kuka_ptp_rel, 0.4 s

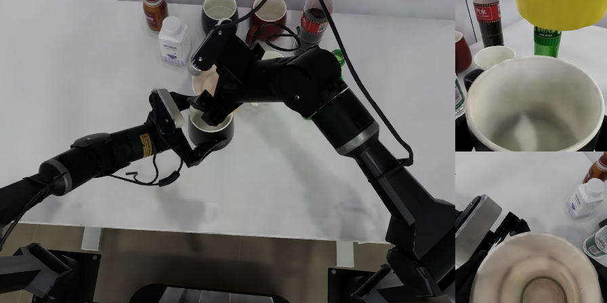R joints 42 94 -101 13 61 -24, 298 26 282, 31 61 -73, 89 -45 0, 67. L joints -30 82 -38 58 -29 -44, 292 27 150, 49 -79 -36, -85 -53 1, 89. Camera -19 -18 872, 33 1 -94, 6 -100 2

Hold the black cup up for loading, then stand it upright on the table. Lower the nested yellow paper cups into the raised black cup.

R: PTP_REL {A1 0.08, A2 -0.04, A3 0.09, A4 0.08, A5 -0.09, A6 -0.07}
R: GRIP(56.3)
L: PTP_REL {A1 -0.06, A2 0.10, A3 -0.15, A4 0.03, A5 0.01, A6 0.10}
L: GRIP(77.7)
